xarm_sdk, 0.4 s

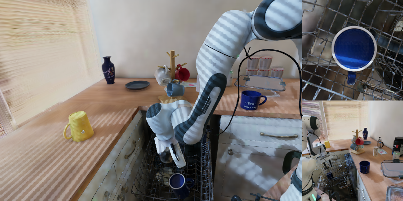R 400 187 -118, -2 -41 -91, 90 -40 16, 44. Camera -60 605 478, 79 -46 -40, -53 -85 -7
arm.set_servo_cartesian([400.1, 187.5, -117.7, 169.8, 22.2, 62.3])
arm.set_gripper_position(482)

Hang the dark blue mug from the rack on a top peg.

arm.set_servo_cartesian([386.3, 188.9, -143.1, 173.1, 19.9, 60.8])
arm.set_gripper_position(497)
